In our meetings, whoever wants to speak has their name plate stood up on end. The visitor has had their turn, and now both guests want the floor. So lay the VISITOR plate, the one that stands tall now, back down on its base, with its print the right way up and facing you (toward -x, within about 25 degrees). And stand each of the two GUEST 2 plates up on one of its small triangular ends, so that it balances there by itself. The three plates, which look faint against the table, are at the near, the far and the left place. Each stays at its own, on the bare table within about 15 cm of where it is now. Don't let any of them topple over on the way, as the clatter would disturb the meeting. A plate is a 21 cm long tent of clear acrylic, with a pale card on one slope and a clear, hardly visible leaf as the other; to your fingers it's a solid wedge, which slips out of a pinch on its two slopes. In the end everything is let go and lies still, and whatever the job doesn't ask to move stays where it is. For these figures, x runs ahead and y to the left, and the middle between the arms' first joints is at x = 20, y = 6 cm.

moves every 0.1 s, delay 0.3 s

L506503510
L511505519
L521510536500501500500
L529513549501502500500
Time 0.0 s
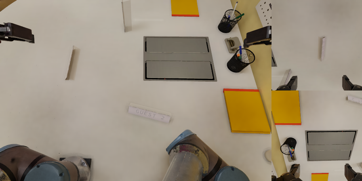C567 R584588324499589546400497504088 L415585331501587550400500503088

L540519566502504499500
L548523579502506499500
L555528590504510498500
L560532597505513497500
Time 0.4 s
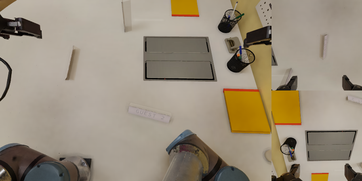C567 R584588324499589546400497504088 L420588338502587550400500503088

L562535601506516497500
L564538603507518497500
L564540604508519497500
L563542604509520497500
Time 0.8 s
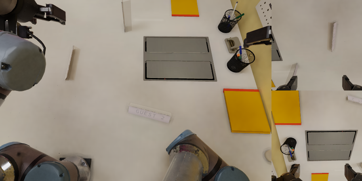C567 R584588324499589546400497504088 L432594358506585552401501510088

L563545604510521497500
L562547603511522496500
L560548599512522496500
L557549594513522496500
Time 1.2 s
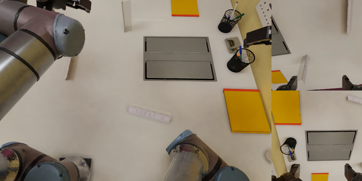C567 R584588324499589546400497504088 L448603383517582555403503526088

L551547584512519497500
L545544574510516498500
L536539559507511499500
L528535548505507499500
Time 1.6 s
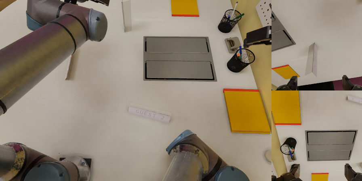C567 R584588324499589546400497504088 L463614407530576558410502543088

L519525532503503500500
L512516520
L507509511
L503504505
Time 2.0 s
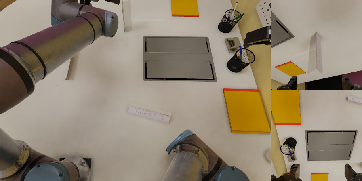C567 R584588324499589546400497504088 L473624422537571560415500552088

L502502503
hold
hold
hold
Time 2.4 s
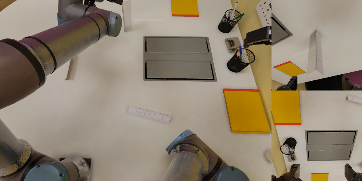C567 R584588324499589546400497504088 L475627425537571560415500553088

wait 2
L504507505499502499500
L510514510499504499500
L518526520499506499500
L524536529499508500500
L527541533500507500500
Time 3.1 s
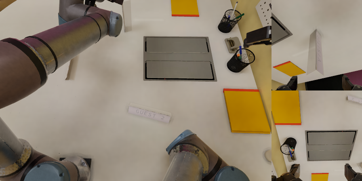C567 R584588324499589546400497504088 L475627426538571560415500553088

L527544535500505500500
L525541532500503500500
L523537529
L518530524
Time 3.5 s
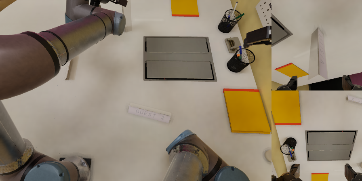C567 R584588324499589546400497504088 L480634432541571557418501558088

L515525519
L510517513
L506511508
L503506505
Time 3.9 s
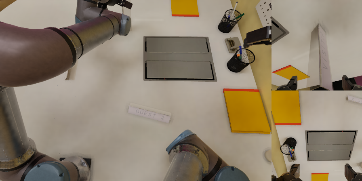C567 R584588324499589546400497504088 L486643439542571557419501559088

L501503502
hold
hold
hold
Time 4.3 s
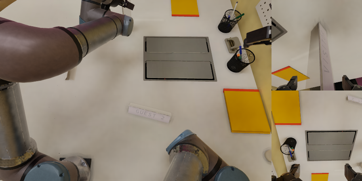C567 R584588324499589546400497504088 L488646441542571557419501559088

hold
hold
L500499499500500500460
L500499499500500500460
L500499500500500500460
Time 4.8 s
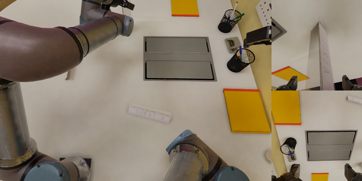C567 R584588324499589546400497504088 L488647442542571557419501559088

hold
L500499500500500500460
L500500500500500500474
L500500500500500500480
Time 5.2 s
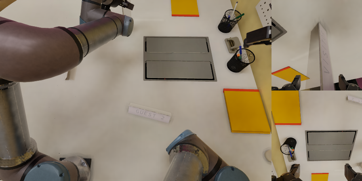C567 R584588324499589546400497504088 L488647441542571557419501559069

L500500500500500500480
L500500500500500500480
hold
hold
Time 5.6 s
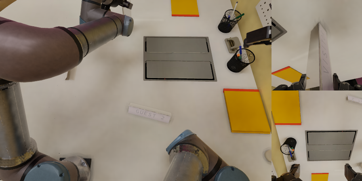C567 R584588324499589546400497504088 L488647441542571557419501559056

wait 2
L499490501
L498481501
L493475501494494497490
L489472501489488494490
L486479501480479490490
L485486500474472487490
L485494500469467485490
L485499500466463483490
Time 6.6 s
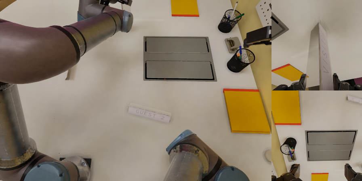C567 R584588324499589546400497504088 L487642442541572555417504556056

L486504500465461483490
L486509499464461482490
L486514499463461482490
L486516499463461482490
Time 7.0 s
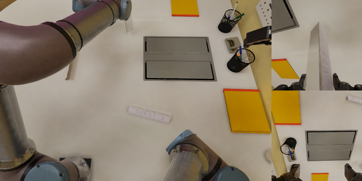C567 R584588324499589546400497504088 L484639442537580547408525530056

L486519499463460482490
L486521499463460483490
L487523499463460483490
L487524499463461483490
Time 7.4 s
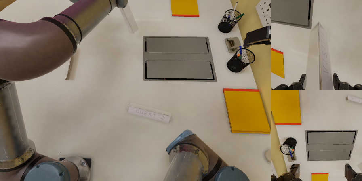C567 R584588324499589546400497504088 L480642442536587533410542489056

L488526500464462483490
L489527500465463483490
L490527500466464484490
L491527500468465484490
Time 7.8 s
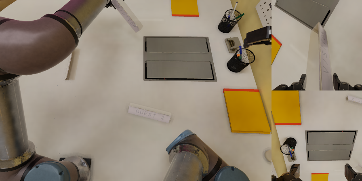C567 R584588324499589546400497504088 L477647441540590518426544449056

L492527500469467485490
L492527500471469486490
L492528500473471487490
L493529500474473487490
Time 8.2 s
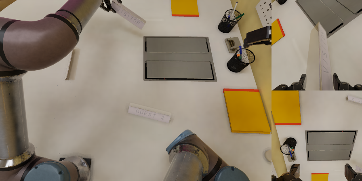C567 R584588324499589546400497504088 L475653441549587507452533419056

L492534500476475488490
L492539500478476489490
L493544501483482492490
L493548501488487494490
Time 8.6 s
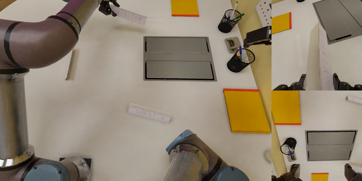C567 R584588324499589546400497504088 L473659441557582500477516404056

L494549500492492497490
L495548500496496498490
L496545500498498499490
L497541499
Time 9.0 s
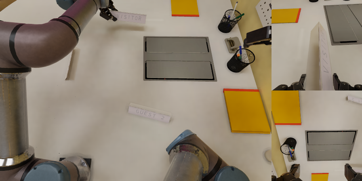C567 R584588324499589546400497504088 L472668441563578498493503400056

L498536499
L498531499
L499525499
L499521500
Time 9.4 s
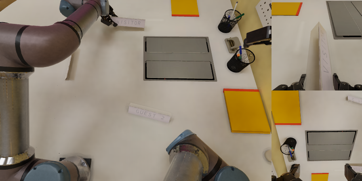C567 R584588324499589546400497504088 L471678442564577498496500400056

L499515500
L499511500
L499507500
L500505499
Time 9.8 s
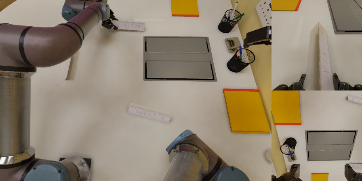C567 R584588324499589546400497504088 L471684441564577498496500400056

L500504499
L500502499
hold
hold
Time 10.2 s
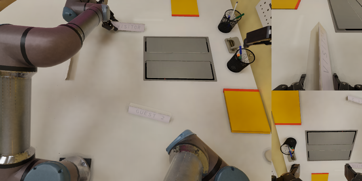C567 R584588324499589546400497504088 L470686441564577498496500400056

hold
hold
hold
L500498501500500500517
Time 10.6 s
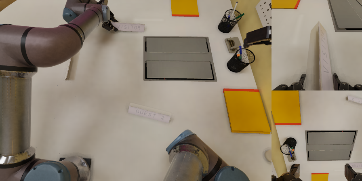C567 R584588324499589546400497504088 L470687441564577497496500400056

L500496501500500500517
L496488500500500500523
L493479500500500500523
L486463494500500500525
L480448488500500500510
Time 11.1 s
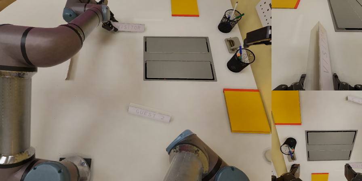C567 R584588324499589546400497504088 L470687441564577497496500400057

L469441469500496501506
L459437451499492503500
L450444432498478507500
L443451417497465510500
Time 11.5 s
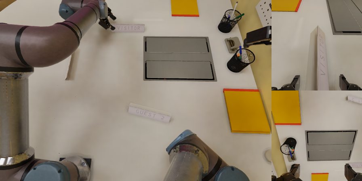C567 R584588324499589546400497504088 L468680440564577497496499400080

L439463406497453512500
L437473398498444512500
L436482394499441509500
L435489391501440507500
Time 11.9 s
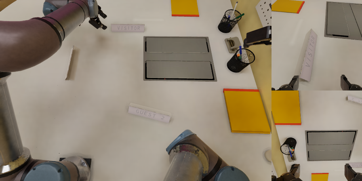C567 R584588324499589546400497504088 L456666426560580505511498401083

L436495390504441504500
L436499389506442502500
L436504389508442499500
L436507389511442496500
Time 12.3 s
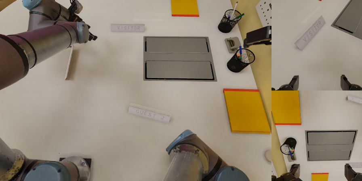C567 R584588324499589546400497504088 L441661402544585528555499417083

L438510393512446494500
L440513398514449493500
L446516409512459494500
L451518420511468494500
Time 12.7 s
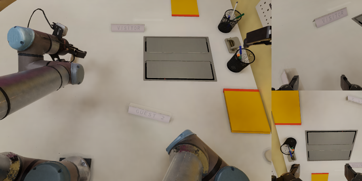C567 R584588324499589546400497504088 L425662376524583550588503452083

L461521441508479496500
L470524459505487497500
L480519475503493499500
L488514487501497499500
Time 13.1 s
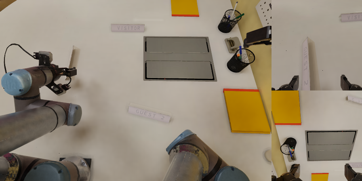C567 R584588324499589546400497504088 L411667354507577563599502487083

L493508493
L497504497
L499501499
hold
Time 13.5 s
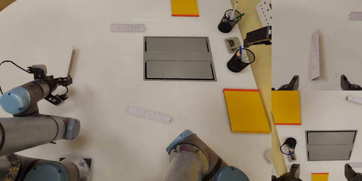C567 R584588324499589546400497504088 L406671346503575566600500495083

hold
hold
L501504506504500500500
L502509512507499500500
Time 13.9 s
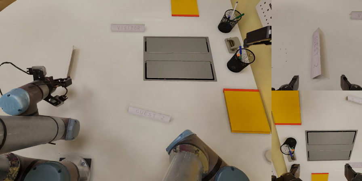C567 R584588324499589546400497504088 L405672346503575566600500495083

L503514519513499500500
L504518524519499500500
L504522531521499500500
L503524535521499500500
L503524538516499500500
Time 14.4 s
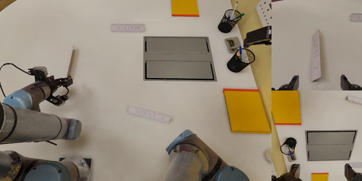C567 R584588324499589546400497504088 L405674348503571570600500495083

L502524539511500500500
L502522536506500500500
L501520534
L501516528
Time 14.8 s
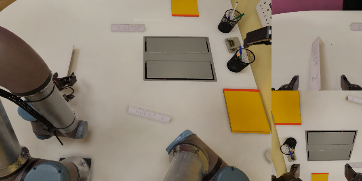C567 R584588324499589546400497504088 L406679356503559581600500496083

L501513523
L501509516
L500506510
L500504506
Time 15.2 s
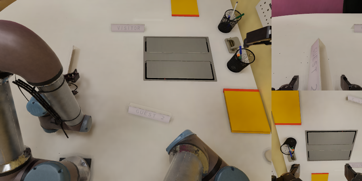C567 R584588324499589546400497504088 L407684364503556583600500496083

L500502503
L500501502
hold
hold
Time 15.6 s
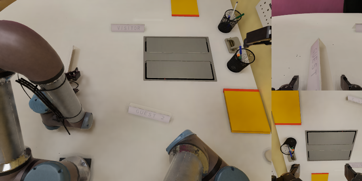C567 R584588324499589546400497504088 L407685367503555583600500496083

hold
hold
hold
L500501500500500500494
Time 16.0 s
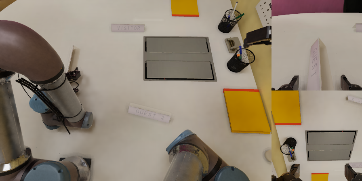C567 R584588324499589546400497504088 L407686368503556583600500496083

L500502500499500500494
L501503500499500500494
L501504500
L501505500
L501504500
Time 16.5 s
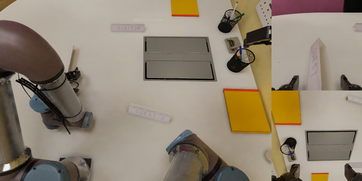C567 R584588324499589546400497504088 L407686368503556583600500496081

L500504499
L500503499
L500502500
L500502500
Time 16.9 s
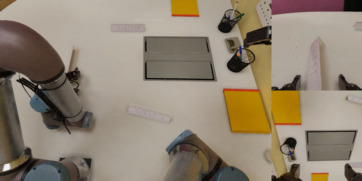C567 R584588324499589546400497504088 L407687368503556582600500496076

hold
L500502500
hold
hold
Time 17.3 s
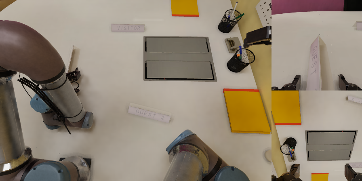C567 R584588324499589546400497504088 L407687368503557582600500496076

L500501500
L500501500
L500502500
hold
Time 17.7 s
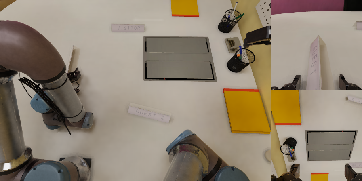C567 R584588324499589546400497504088 L407688368503556583600500496076

L500502499
L500502499
L500502499
L500502499
L500502499
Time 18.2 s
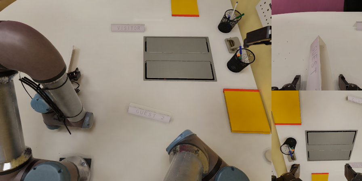C567 R584588324499589546400497504088 L407688368503556583600500496076

L500502499
L500502498
L500502497
L500502496
L500502495
L500502495
L500502495
L500502496
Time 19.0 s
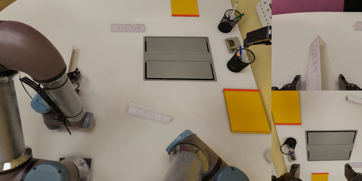C567 R584588324499589546400497504088 L407688368503556583600500496076

L500502495
L500502495
L500502495
L500502495
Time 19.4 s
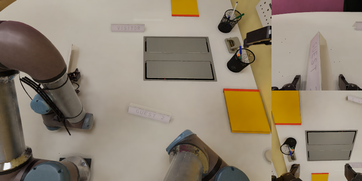C567 R584588324499589546400497504088 L407688367503556583600500496076

L500502495
L500502495
L500502496
L500501497
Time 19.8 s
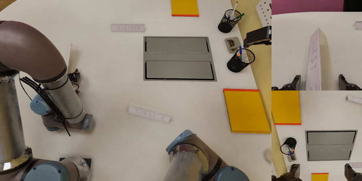C567 R584588324499589546400497504088 L407688366503556583600500496076

L500501497
L500501498
L500501498
L500501499
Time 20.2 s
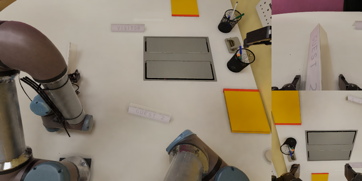C567 R584588324499589546400497504088 L407688365503556583600500496076

hold
L500502499
hold
L500502499
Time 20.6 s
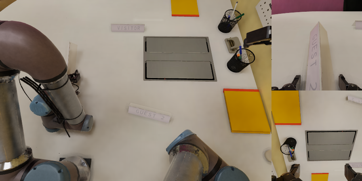C567 R584588324499589546400497504088 L407688365503556583600500496076

L500502499
L500502499
L500502500
L500501500500499500494
L500501500502499500494
L500501500501499500460
L501501500501500500460
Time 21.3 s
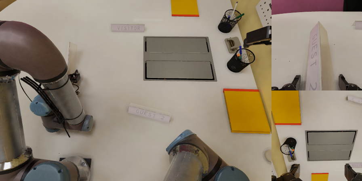C567 R584588324499589546400497504088 L407688365503556583600500496076

L501502500500500500462
L501502500500500500464
L501502500500500500476
L501500499499500500479
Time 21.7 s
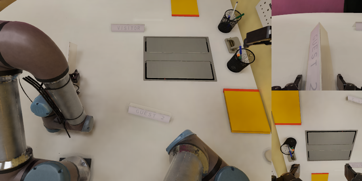C567 R584588324499589546400497504088 L407688365503555584600500497065

L501500499499500500479
L501500499499500500479
hold
hold
hold
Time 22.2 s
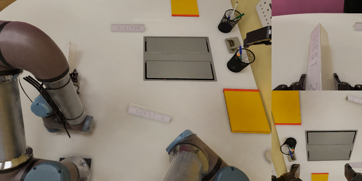C567 R584588324499589546400497504088 L407688365503554584600500497056

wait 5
L500490500
L500479500
L500460500
L500443501499500500490
L500435502491500500490
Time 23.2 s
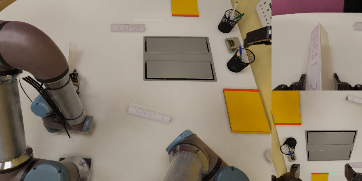C567 R584588324499589546400497504088 L407687365503555583600500497056

L500440500488500500490
L500439501482500500490
L499448498482500500490
L500453499475500500490
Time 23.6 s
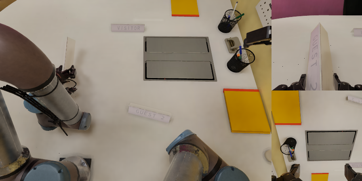C567 R584588324499589546400497504088 L407676366503557582600500497056

L499462497477500501490
L500464497470500501490
L499471496474500501490
L499471496468500501490
